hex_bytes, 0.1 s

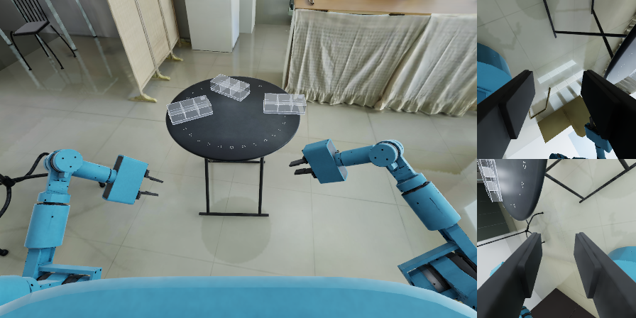R 204 638 514, -67 66 33, 54 75 -39, 30. L -296 678 457, 59 76 26, 29 -50 82, 42. Base. Head 0 50. Camera 729, 0 75 66, 100 0 0

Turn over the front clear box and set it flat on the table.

76A76F86175A7FA8F79697828257F68337F76A26B38008007FD800800
